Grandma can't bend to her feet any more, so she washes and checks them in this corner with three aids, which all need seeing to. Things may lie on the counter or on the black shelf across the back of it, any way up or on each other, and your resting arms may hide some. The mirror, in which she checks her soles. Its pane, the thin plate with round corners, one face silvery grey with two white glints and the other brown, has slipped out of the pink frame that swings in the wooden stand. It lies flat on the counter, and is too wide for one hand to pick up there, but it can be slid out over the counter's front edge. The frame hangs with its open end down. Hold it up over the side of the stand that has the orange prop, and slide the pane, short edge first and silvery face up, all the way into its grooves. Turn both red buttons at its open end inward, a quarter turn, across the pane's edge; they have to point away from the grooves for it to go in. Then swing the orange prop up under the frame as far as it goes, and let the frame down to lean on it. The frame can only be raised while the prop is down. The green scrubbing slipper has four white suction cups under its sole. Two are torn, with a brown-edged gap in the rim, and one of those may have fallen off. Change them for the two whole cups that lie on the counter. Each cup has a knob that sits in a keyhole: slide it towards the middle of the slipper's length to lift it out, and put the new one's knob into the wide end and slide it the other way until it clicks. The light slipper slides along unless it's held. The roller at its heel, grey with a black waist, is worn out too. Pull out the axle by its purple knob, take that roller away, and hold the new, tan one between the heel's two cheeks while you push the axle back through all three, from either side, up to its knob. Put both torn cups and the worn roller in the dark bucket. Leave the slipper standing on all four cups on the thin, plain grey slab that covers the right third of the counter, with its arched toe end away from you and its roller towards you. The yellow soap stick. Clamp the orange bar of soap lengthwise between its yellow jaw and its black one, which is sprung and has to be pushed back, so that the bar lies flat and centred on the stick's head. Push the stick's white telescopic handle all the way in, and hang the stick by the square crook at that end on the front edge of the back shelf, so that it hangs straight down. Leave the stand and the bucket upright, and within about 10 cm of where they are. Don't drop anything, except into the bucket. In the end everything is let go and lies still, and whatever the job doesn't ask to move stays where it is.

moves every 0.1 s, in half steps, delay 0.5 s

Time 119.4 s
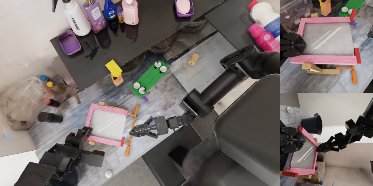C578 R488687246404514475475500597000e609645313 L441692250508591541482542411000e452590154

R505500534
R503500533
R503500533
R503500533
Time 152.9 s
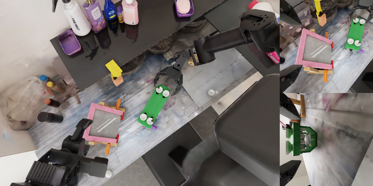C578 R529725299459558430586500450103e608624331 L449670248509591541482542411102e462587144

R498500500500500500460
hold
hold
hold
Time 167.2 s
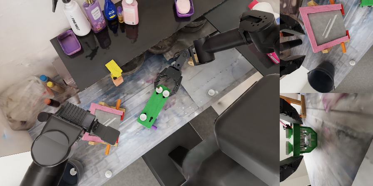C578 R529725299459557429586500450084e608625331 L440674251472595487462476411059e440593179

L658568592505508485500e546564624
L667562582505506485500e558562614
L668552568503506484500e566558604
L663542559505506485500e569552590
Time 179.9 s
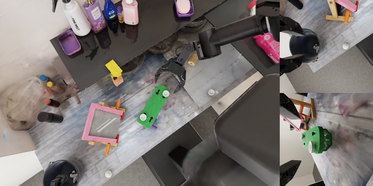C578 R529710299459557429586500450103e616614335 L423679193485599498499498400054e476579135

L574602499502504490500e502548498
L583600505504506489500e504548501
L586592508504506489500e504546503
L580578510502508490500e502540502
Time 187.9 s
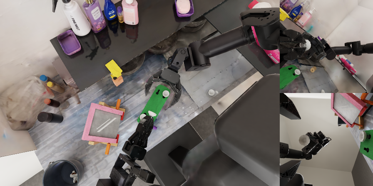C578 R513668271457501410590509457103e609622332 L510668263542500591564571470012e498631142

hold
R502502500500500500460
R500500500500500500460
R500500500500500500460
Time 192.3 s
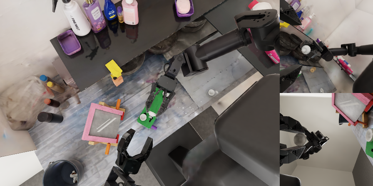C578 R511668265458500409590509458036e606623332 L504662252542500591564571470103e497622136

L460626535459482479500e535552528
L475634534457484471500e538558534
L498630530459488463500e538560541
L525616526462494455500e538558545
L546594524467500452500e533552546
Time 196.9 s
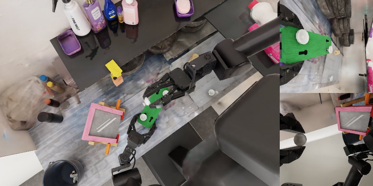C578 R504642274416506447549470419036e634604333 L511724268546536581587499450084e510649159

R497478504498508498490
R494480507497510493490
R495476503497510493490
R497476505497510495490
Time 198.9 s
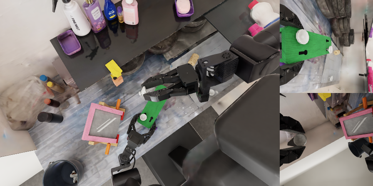C578 R501626279405519474515453413036e638596333 L511724268547536581587499450084e509649159

R498492500500502498490
R498492502
R500490498500502500490
R500492500
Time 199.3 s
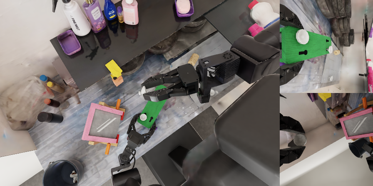C578 R501626279405520476512452413036e638595333 L511724268547536581587499450084e509649159

R498492500498502500490
R498492502
R498492500
R500496500
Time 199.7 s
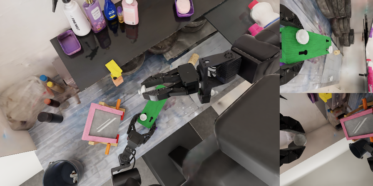C578 R501625280405521478510452413036e637595333 L511724268547536581587499450084e509649159

hold
hold
hold
hold
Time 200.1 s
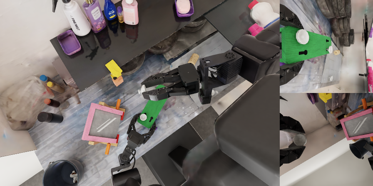C578 R500624280405521479509451413036e637595333 L511724268547536581587499450084e509649159

hold
R495510503499502496490e493502503
R487544514497506485490e476508509
R478596526496512471490e453518519
R475642532496516458490e432530523
R480676527495516446490e414542521
R491698514497516436490e397550515
R502702500500514433490e384558506
R519696477500510431490e379566493
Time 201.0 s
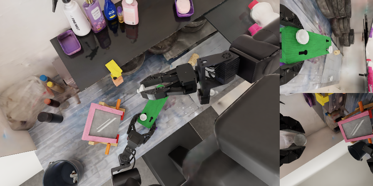C578 R499630282406528482502450414036e634596335 L511724268547536581587499450084e509649159

R533678458503506429490e378570479
R543652442504502431490e379570464
R548622428505498438490e387566454
R549590422504494444490e399558446
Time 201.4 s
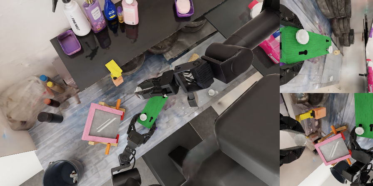C578 R496666288423563492470454416036e616604338 L511724268547536581587499450084e509649159

R545562423504490452490e414550443
R532538433504490462490e429540446
R524522446502492472490e448530456
R513510466499496484490e469518471
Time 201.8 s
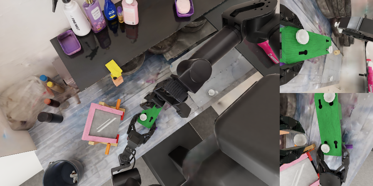C578 R505700281463593498448478417036e593617334 L511724268547536581587499450084e509649159

R505504485499498494490e488508487
R501502496
hold
hold
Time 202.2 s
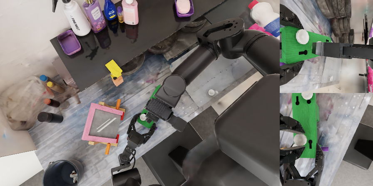C578 R514712266497600500449499414036e576626324 L511724268547536581587499450084e509649159

hold
hold
hold
hold
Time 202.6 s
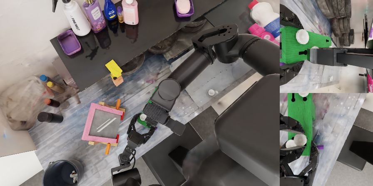C578 R515713264500600500450500413036e574628321 L511724268547536581587499450084e509649159

hold
R500504502e500500500
R501510506e500500500
R503514507e500500500
R503510505e500500500
R503504505
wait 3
R502502500
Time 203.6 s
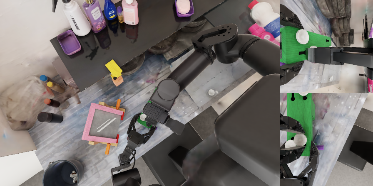C578 R515714265500600500450500413036e574628321 L511724268547536581587499450084e509649159

R502504500
R500506500
R500506500
R500506498
R503506496
R502504498e506514491
R502504498e506516491
R500506498
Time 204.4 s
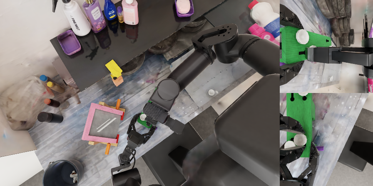C578 R515715266500600500450500413036e574628321 L511724268547536581587499450084e509649159

R500504498
R498504500
R500506500
R500506500
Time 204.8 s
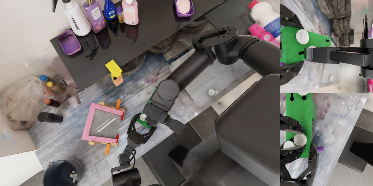C578 R515716266500600500451500413036e574629321 L511724268547536581587499450084e509649159

R500506500
R500506500e504514491
R500506500e506516489
R500506498
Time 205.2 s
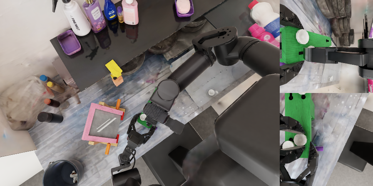C578 R515717265500600500450500413036e575630320 L511724268546536581587499450084e509649159

R500506498
hold
R500504500
R500504498
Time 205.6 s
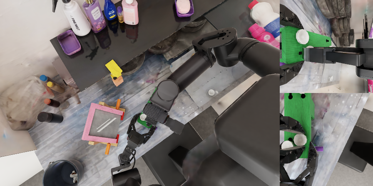C578 R515718265500600500451500413036e575631319 L511724268546536581587499450084e509649159

R500506498
R500500500
hold
hold
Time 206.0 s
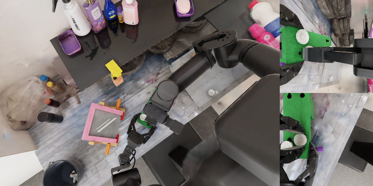C578 R515719265500600500450500413036e576632318 L511724268546536581587499450084e509649159

hold
Re500500500
Re498500500
Re498500500
Re498500500
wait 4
R497500495
R496500489
R493500486
R493500484
R493500486
R491500484
R490500481
R490500480
R489500483e495514483
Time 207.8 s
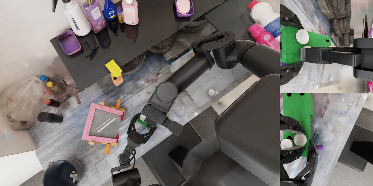C578 R514719264500600500450500413036e574632318 L511724268546536581587499450084e509649159

R491500486e495514483
R495500487
R494500489
R494500489
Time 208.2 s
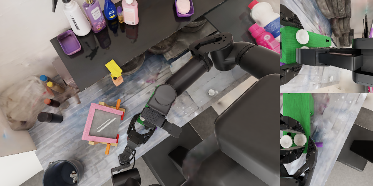C578 R513719261500600500450500413036e573633316 L511724268546536581587500450084e509649159

R494500489
R499500494
R502500500
R502500500496500499522
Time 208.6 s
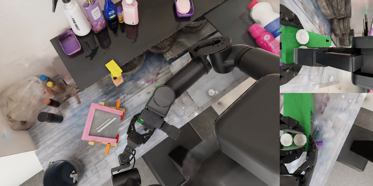C578 R512719261501600501450502413036e572634314 L511724268546536581587500450084e509649159

R500500500498500500522
R498500500500500500520
R498498500500500500509
hold
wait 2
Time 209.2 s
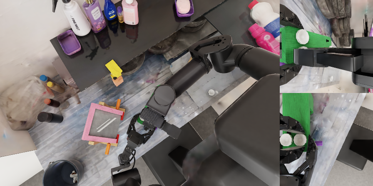C578 R512719261501600500450500413043e573634315 L511724268546536581587500450084e509649159

hold
R498478500
R498458500
R496438499
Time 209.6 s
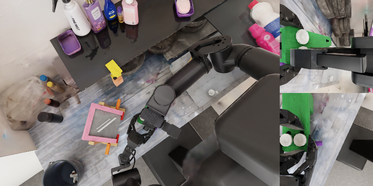C578 R512719261501600500450500413057e573634315 L511724268546536581587499450084e509649159

R496430501
R496456501
R496484501
hold
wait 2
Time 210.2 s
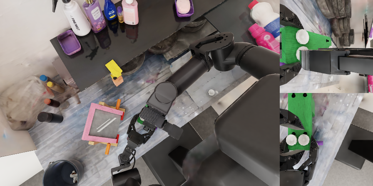C578 R513710260502600500450501413057e573633316 L511724268546536581587499450084e509649159

R504502501498502500500e505500503
R518510504495510497500e518498512
R536520505487520493500e534496523
R553528509481528492500e552492533
R565532513478538489500e569488539
R576534520478548487500e585482542
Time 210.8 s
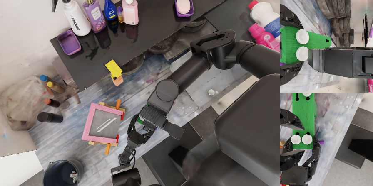C578 R512706261501600499450500414057e574631318 L511724268546536581587499450084e509649159

R580536529478558487500e597476543
R586534540480568488500e612468540
R589532555484576488500e622460534
R594530567488580489500e628454523
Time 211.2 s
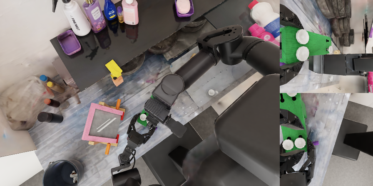C578 R519710261504599487436493424057e581630322 L511724268546536581587499450084e509649159

R600530580496582489500e629450510
R610528588503584486500e627446498
R624524591507582485500e624444485
R638518590513578484500e620442474
